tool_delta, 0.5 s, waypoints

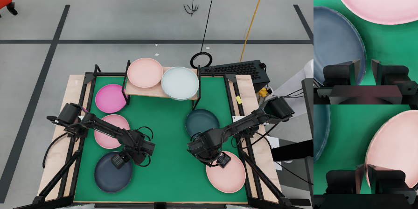R 280 876 93, 25 93 -28, 61 -38 -69, 5. L -159 874 89, -25 93 -27, 64 37 68, 20. Camera 906, -1 91 41, 100 1 0

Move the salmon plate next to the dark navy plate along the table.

R478485460501486535495 L500501470502501500501
